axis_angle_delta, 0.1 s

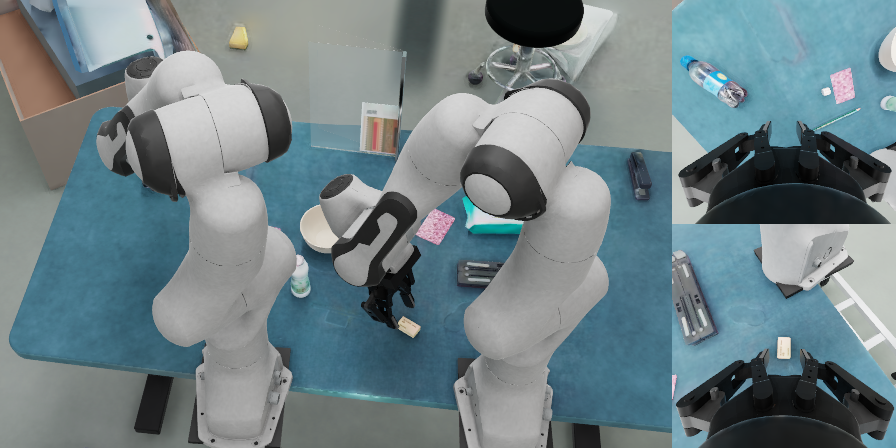R 135 -47 50, -24 -40 -88, -85 52 -1, 50. L 353 428 143, 0 0 -100, -53 -85 0, 40. Camera -701 26 1492, 58 4 -81, 6 -100 0

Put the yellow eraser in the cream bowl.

right position: 0.0 0.1 -0.1; rotation: 0.79 0.54 0.29 0.2; gripper: 5.0
left position: 0.1 0.0 0.0; rotation: -0.69 0.05 -0.72 0.2; gripper: 4.0
